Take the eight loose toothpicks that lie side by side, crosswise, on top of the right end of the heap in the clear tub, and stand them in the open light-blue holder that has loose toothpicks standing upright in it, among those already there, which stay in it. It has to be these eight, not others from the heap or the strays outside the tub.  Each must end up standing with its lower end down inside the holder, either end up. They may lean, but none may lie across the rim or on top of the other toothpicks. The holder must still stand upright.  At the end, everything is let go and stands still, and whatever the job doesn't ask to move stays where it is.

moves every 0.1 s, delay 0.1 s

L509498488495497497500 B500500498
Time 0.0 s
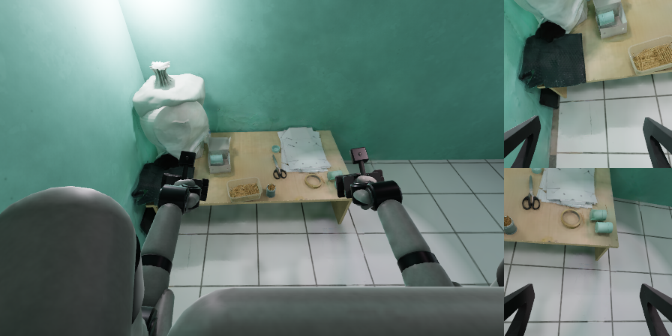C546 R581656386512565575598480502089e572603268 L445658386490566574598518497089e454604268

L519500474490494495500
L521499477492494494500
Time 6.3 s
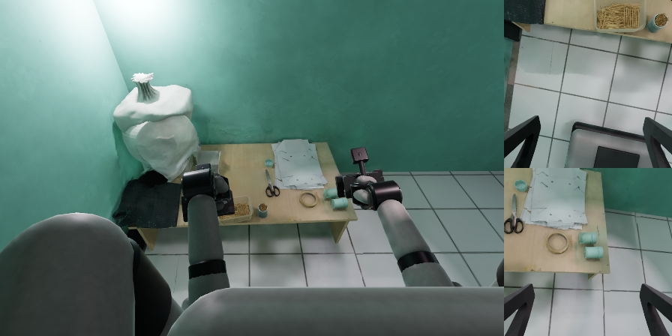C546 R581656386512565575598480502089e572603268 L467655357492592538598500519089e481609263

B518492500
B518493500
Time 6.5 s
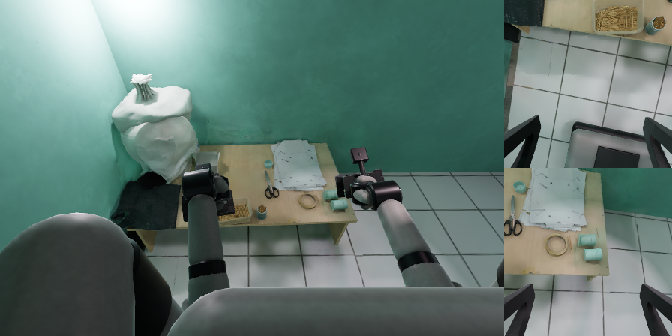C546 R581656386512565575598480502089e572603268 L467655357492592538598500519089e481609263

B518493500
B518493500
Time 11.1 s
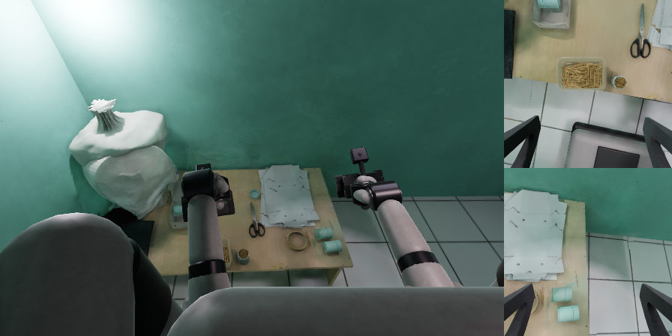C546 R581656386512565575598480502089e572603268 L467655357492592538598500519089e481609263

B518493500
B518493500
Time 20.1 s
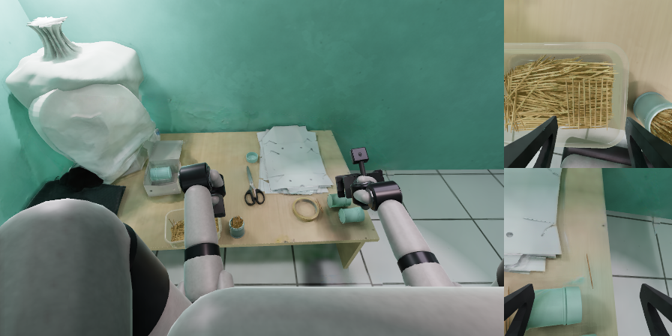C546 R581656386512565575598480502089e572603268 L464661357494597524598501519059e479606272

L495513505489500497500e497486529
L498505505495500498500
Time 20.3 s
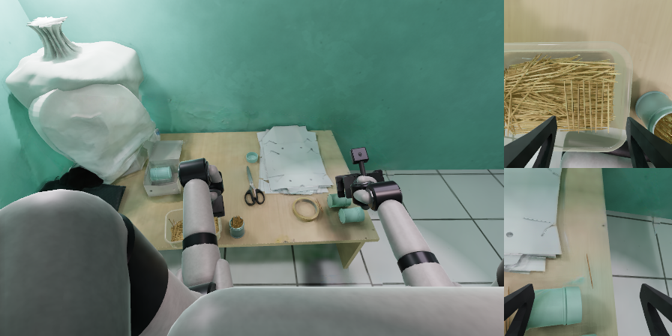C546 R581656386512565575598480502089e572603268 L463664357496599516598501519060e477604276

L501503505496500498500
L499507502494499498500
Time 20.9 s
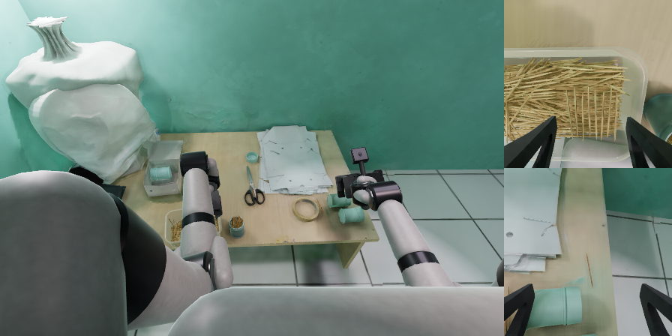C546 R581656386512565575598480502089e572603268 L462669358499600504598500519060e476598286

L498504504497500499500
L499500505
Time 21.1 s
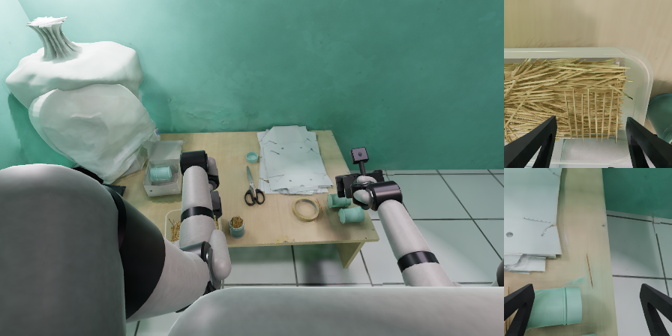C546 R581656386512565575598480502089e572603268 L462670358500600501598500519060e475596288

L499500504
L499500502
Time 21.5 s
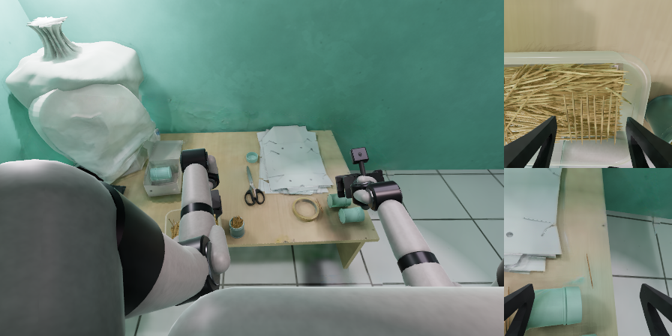C546 R581656386512565575598480502089e572603268 L462670359500600500598500518060e475595290

hold
L499505500
L499508500
L499509500
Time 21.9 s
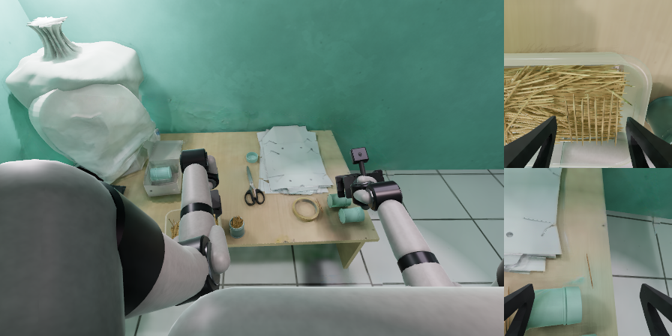C546 R581656386512565575598480502089e572603268 L462670359500600500598500519060e475595290

L499507501
L499505503
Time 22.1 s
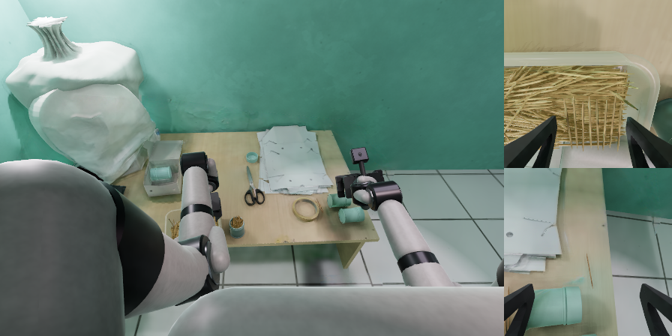C546 R581656386512565575598480502089e572603268 L461672358500600500598500519060e474594290

L499506503
L499505502
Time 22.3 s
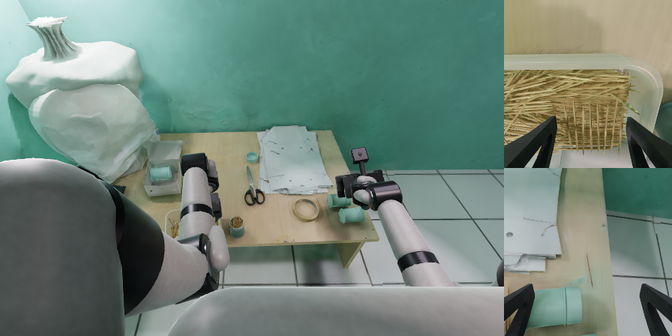C546 R581656386512565575598480502089e572603268 L461673359500600500598500519060e474594290

L499503501
L500500502
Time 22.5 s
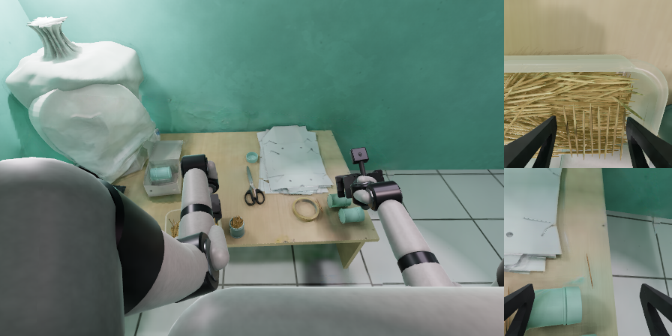C546 R581656386512565575598480502089e572603268 L461674359500600500598500519060e474594290

L500500502
L499500502
L499500502
hold
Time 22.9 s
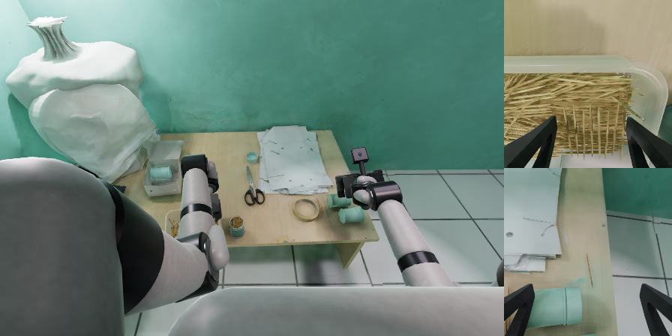C546 R581656386512565575598480502089e572603268 L461674359500600500598500519060e474594290

hold
hold
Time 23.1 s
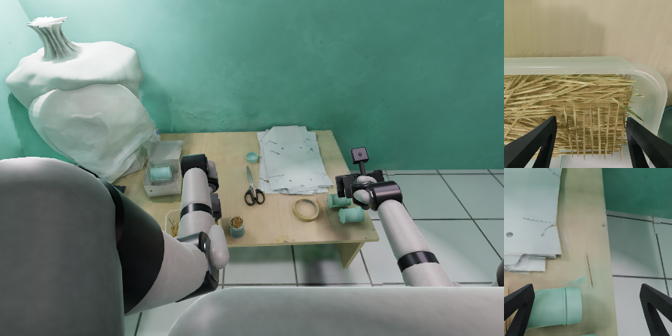C546 R581656386512565575598480502089e572603268 L461674359500600500598500519060e474594291

L500501500500500500495
L500501500500500500495
L500501500500500500495
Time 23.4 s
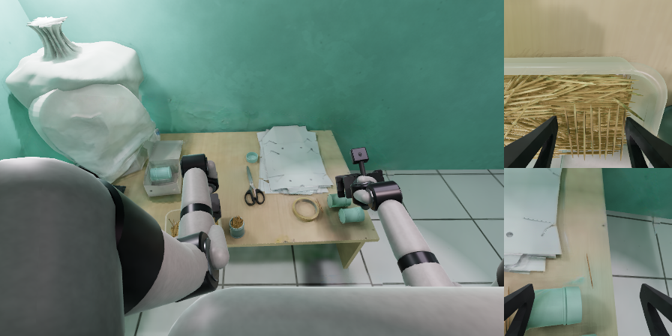C546 R581656386512565575598480502089e572603268 L461674359500600500598500519057e474594291

L500501500500500500495
L500501500500500500495
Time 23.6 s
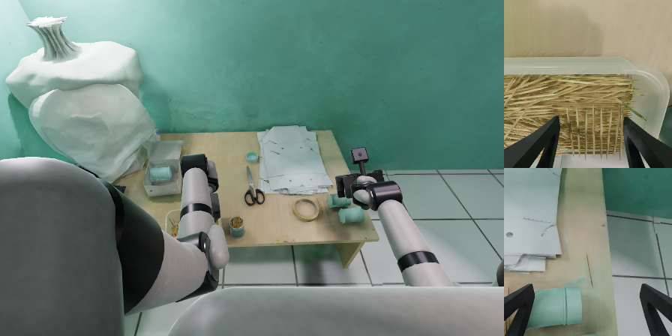C546 R581656386512565575598480502089e572603268 L461674359500600500598500519053e474594291

L500501500500500500495
L500502500500500500495
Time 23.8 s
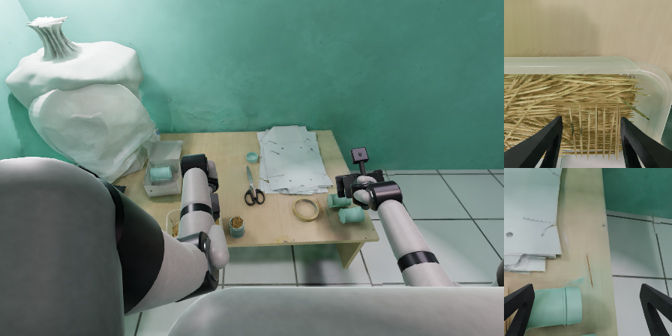C546 R581656386512565575598480502089e572603268 L461674359500600500598500519049e474594291

L500501500500500500495
L500501500500500500495
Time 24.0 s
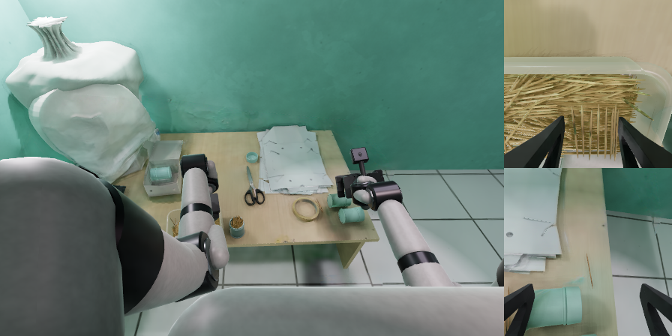C546 R581656386512565575598480502089e572603268 L461674359500600501598500519045e474594291

L501501500500500500495
L501501500500500500495
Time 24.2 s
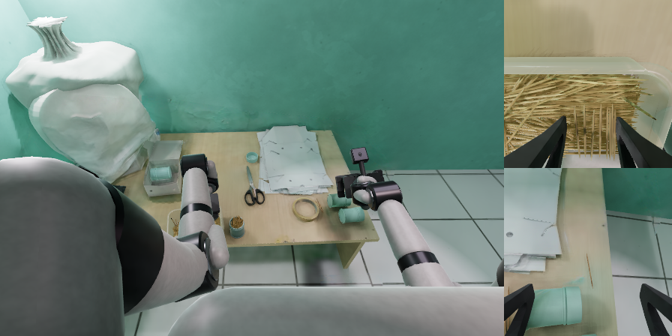C546 R581656386512565575598480502089e572603268 L461674359500600501598500519042e474594291

L500501500500500500495
L500501500500500500495
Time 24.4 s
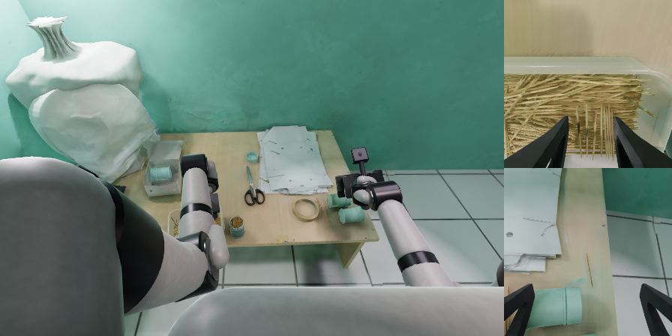C546 R581656386512565575598480502089e572603268 L461674359500600501598500519038e474594291

L500501500500500500495
L500501500500500500495
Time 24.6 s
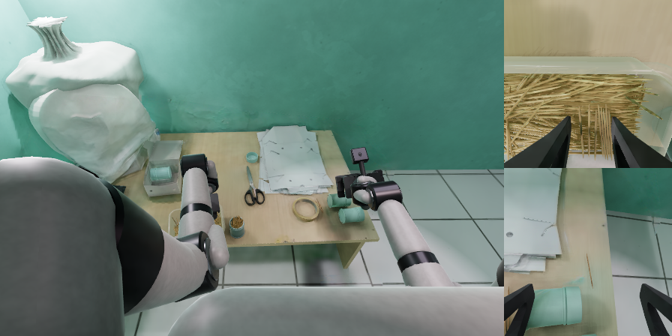C546 R581656386512565575598480502089e572603268 L461674359500600501598500519034e474594291

L500501500500500500495
L500501500500500500495
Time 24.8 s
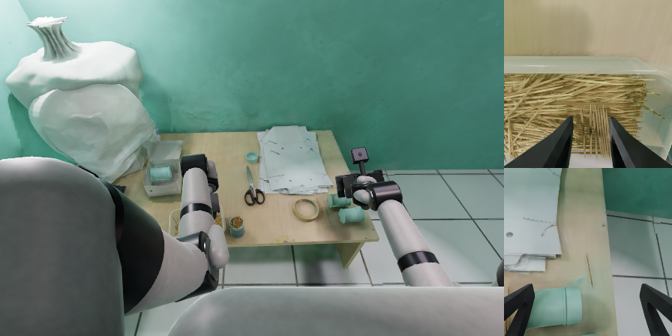C546 R581656386512565575598480502089e572603268 L461674359500600501598500519030e474594291

L500502500500500500495
L500502500500500500495
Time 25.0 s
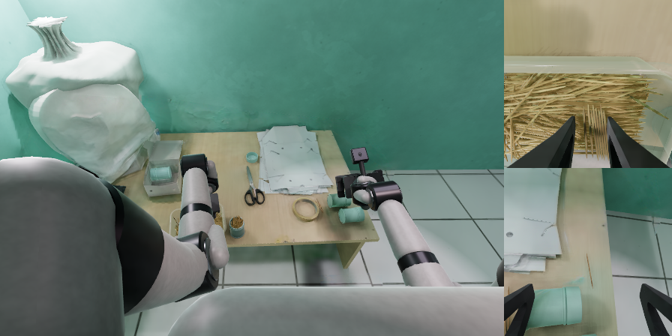C546 R581656386512565575598480502089e572603268 L461674359500600501598500519026e474594291

L500501500500500500495
L500502500500500500495
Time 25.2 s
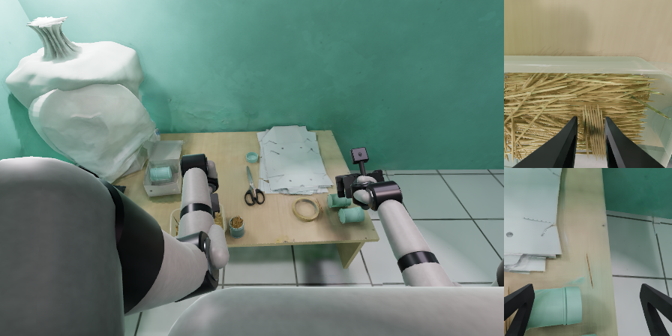C546 R581656386512565575598480502089e572603268 L461674359500600501598500519023e474594291

L500502500500500500495
L500502500500500500495
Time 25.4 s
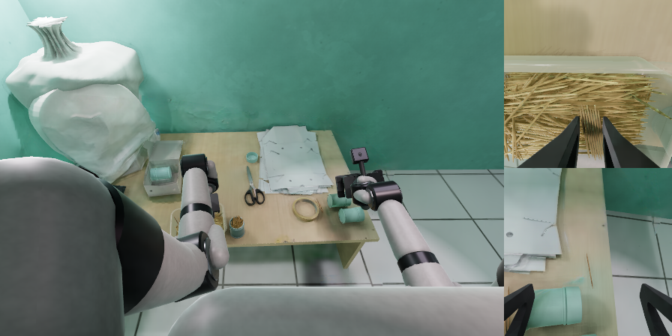C546 R581656386512565575598480502089e572603268 L461674359500600501598500519019e474594291

L500501500500500500495
L500501500500500500495
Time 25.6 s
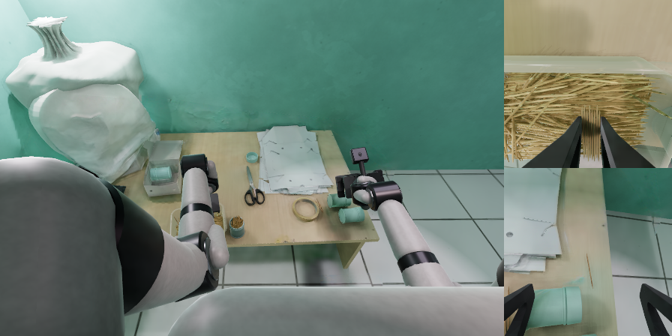C546 R581656386512565575598480502089e572603268 L461674359500600501598500519015e474594291

L500501500500500500495
L500501500500500500495
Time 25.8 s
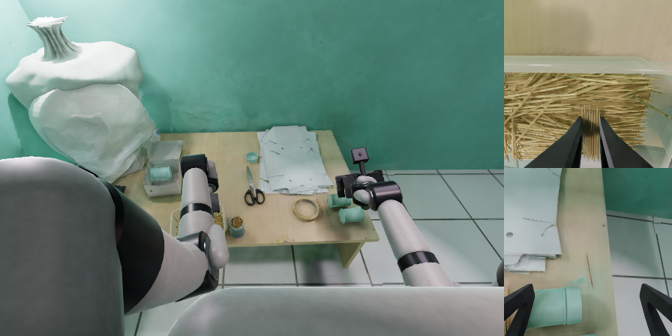C546 R581656386512565575598480502089e572603268 L461674359500600501598500519014e474594291

L500501500500500500495
L500501500500500500509
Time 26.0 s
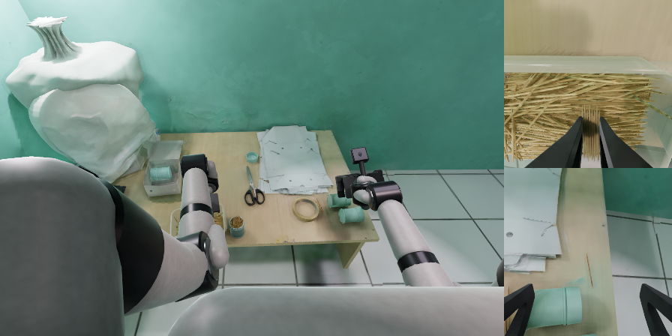C546 R581656386512565575598480502089e572603268 L461674359500600501598500519014e474594291

hold
hold
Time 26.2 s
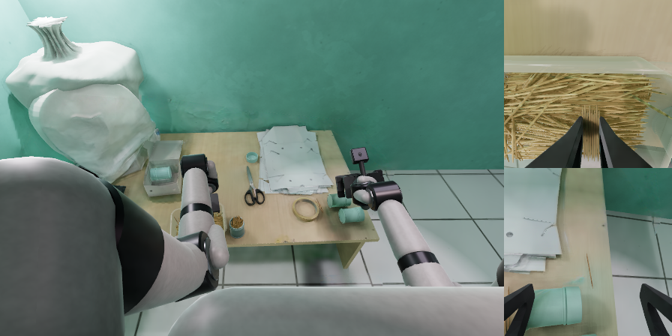C546 R581656386512565575598480502089e572603268 L461674359500600501598500519014e474594291

hold
L500488500507500501500
L500476501514500502500
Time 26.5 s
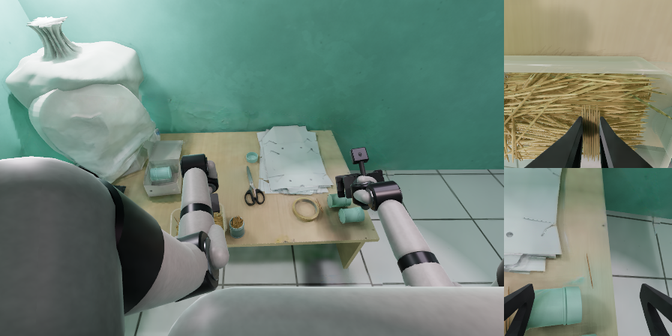C546 R581656386512565575598480502089e572603268 L460673360499600503598500519014e475595289

L503474496517500503500
L502481489515500503500
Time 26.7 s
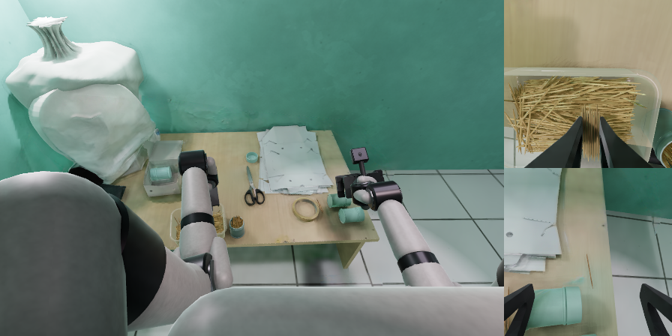C546 R581656386512565575598480502089e572603268 L461665363497599517598500519014e476600282

L502489487514502502500
L501491492515503502500
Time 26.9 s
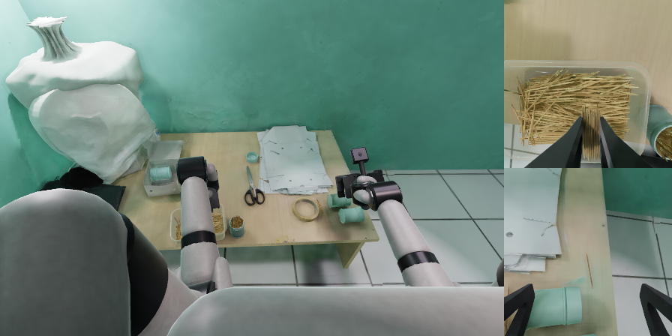C546 R581656386512565575598480502089e572603268 L461661361496596527598499519014e477605274

L501495494516504501500
L503497494516505501500
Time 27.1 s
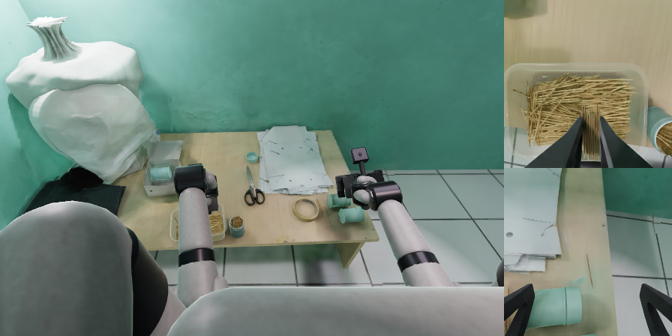C546 R581656386512565575598480502089e572603268 L460658360494592538598499517014e477608266

L504497493516506501500
L505497493516506501500
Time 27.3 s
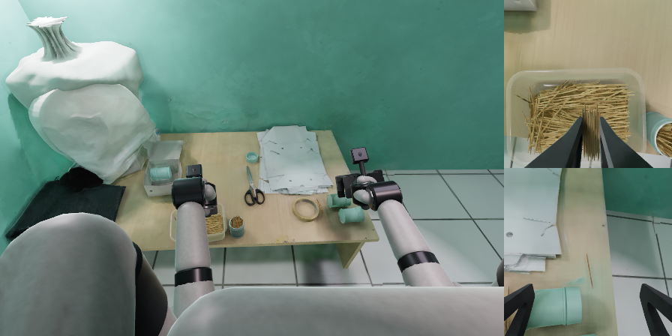C546 R581656386512565575598480502089e572603268 L460657360494587549599499514014e476610259

L505497493516506501500
L505498493516506501500
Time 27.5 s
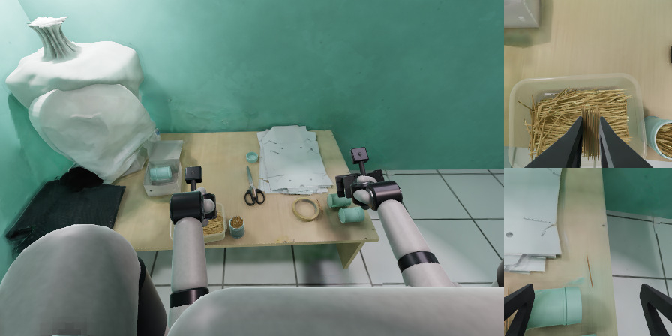C546 R581656386512565575598480502089e572603268 L460655360495580560599499511014e475612252

L506498493516506500500
L507497492516506500500
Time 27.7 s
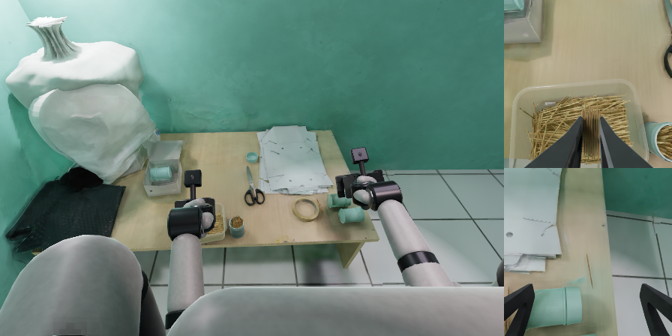C546 R581656386512565575598480502089e572603268 L460654359496572569600499507014e474612245

L505496492516506501500
L505496493516506501500
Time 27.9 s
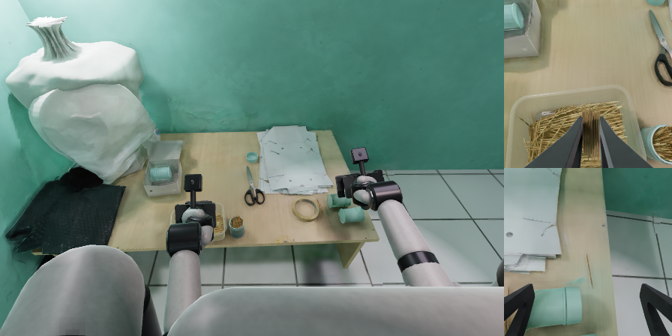C546 R581656386512565575598480502089e572603268 L461652359499563578600499503014e473612238

L503500494509504500500
L501504495
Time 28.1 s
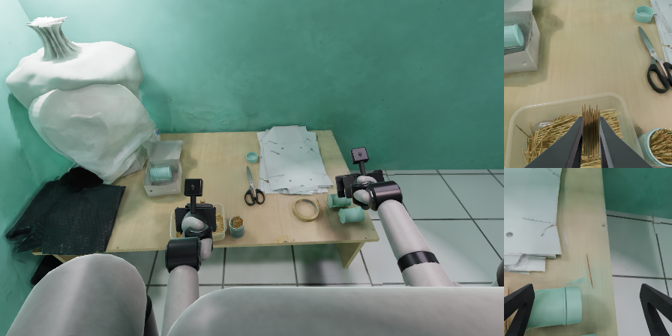C546 R581656386512565575598480502089e572603268 L462650358501554584600500499014e473612234

L502503498
L501502498
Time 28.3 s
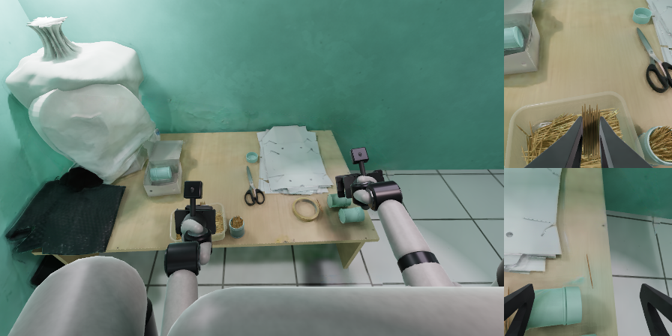C546 R581656386512565575598480502089e572603268 L462651358501553585600500498014e473612233

L501502499
L501502498
L501502499
L501502499
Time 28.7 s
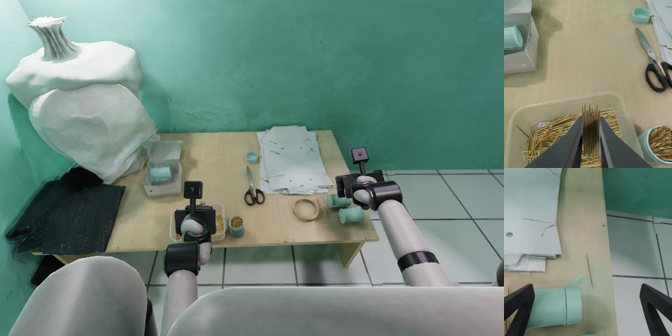C546 R581656386512565575598480502089e572603268 L462651357502553584600499498014e473612233

L500502499
hold
L500502499
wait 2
L514501501508501500500
L527501503515502499500
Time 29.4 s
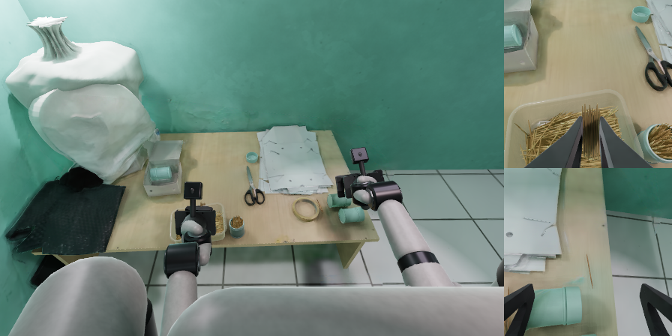C546 R581656386512565575598480502089e572603268 L463650358502551586600500498014e473612232

L536507500516503499500
L534507500516502499500
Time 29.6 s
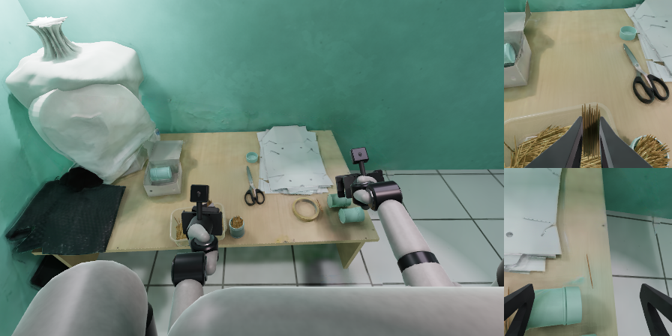C546 R581656386512565575598480502089e572603268 L469650358505541591600499495014e474611230

L532502503518502499500
L532502503517502499500
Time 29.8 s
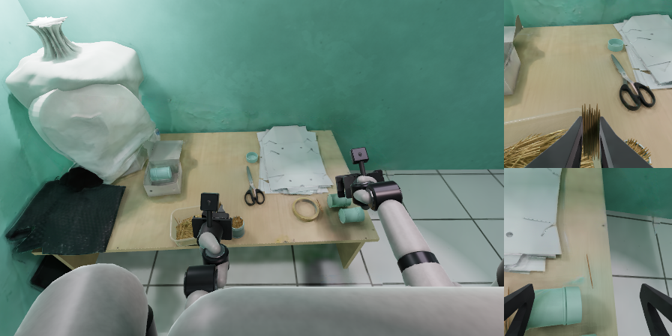C546 R581656386512565575598480502089e572603268 L475651358508529595600499492014e476611229

L519502502510501500500e498502508
L511507503505500500500e495502510
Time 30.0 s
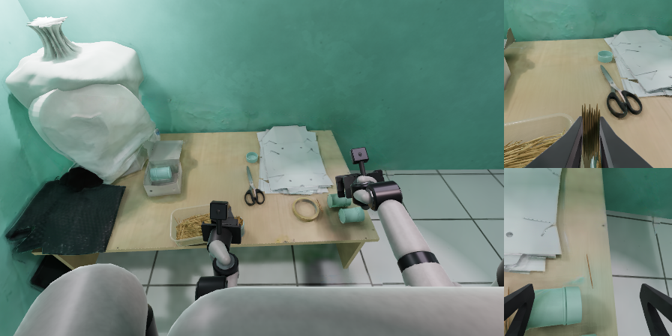C546 R581656386512565575598480502089e572603268 L481653357509520597600498491014e477611230

L505507505506500501500
L506512502503500500500
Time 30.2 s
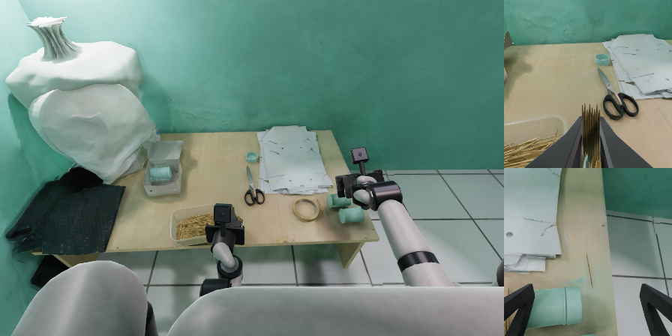C546 R581656386512565575598480502089e572603268 L483654358509516598600499491014e476612231

L503511501
L501508502
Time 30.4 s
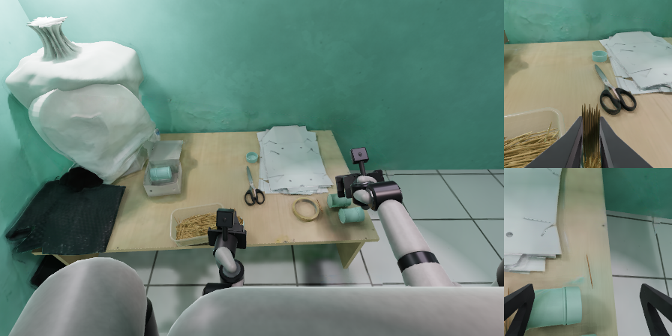C546 R581656386512565575598480502089e572603268 L484657357510516598599499490014e476612233

L500506504
L498503504
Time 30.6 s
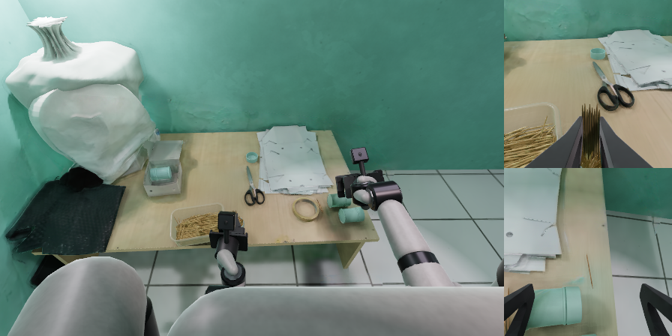C546 R581656386512565575598480502089e572603268 L485659356511516598599499489014e476612234

L498502504
L499503503
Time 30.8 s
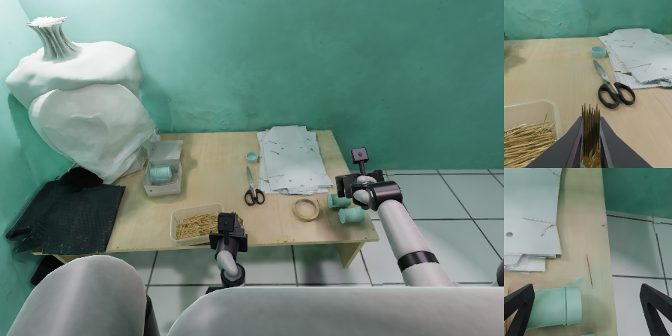C546 R581656386512565575598480502089e572603268 L484661356510516598599499490014e476612234

L499505503
L499505503
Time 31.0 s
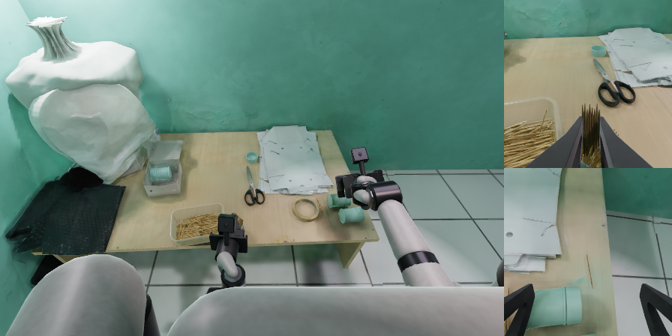C546 R581656386512565575598480502089e572603268 L484662356510516598599499490014e476612235

L499502504
L499499505
